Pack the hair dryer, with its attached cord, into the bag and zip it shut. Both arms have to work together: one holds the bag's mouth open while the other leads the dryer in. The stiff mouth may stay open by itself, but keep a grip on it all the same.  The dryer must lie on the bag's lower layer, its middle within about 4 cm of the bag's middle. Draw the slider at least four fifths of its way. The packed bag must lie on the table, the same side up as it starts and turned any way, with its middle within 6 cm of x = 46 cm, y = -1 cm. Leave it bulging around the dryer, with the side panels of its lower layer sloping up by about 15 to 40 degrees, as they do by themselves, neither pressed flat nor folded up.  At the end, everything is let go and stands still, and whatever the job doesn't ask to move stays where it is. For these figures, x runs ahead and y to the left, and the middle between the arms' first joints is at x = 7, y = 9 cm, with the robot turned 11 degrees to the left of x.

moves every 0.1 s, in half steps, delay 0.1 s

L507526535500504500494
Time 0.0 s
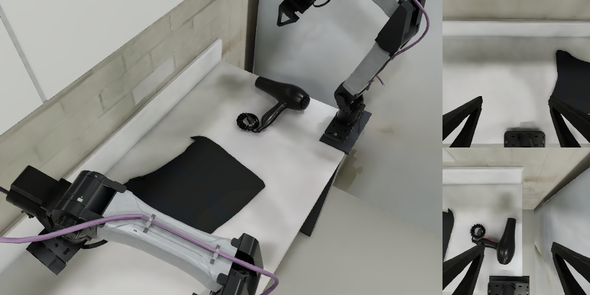C551 R551669516458588523553503585090 L428669332461588526555499584090

L512552573500506498494
L518572602500510498490
L513568607500506502493
L503564606503500505490
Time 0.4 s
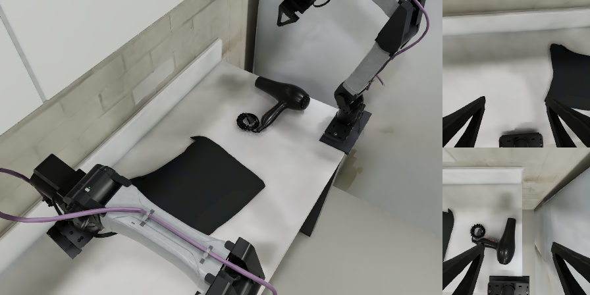C551 R551669516458588523553503585090 L432679344467590527562499579080

L497568609503498505494
L497570611503498504490
L498570613503498504493
L500568612505500505490
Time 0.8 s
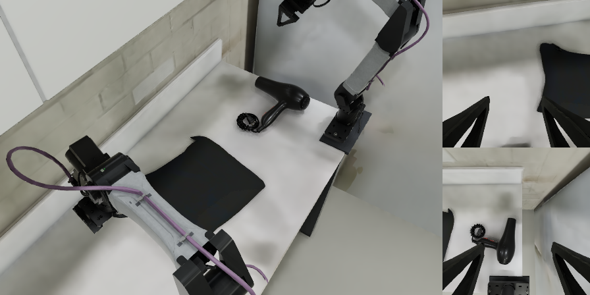C551 R551669516458588523553503585090 L435692361469591527566500575068

L502570612505500505494
L504570613505502503491
L505572615505502503493
L505572617505502503490
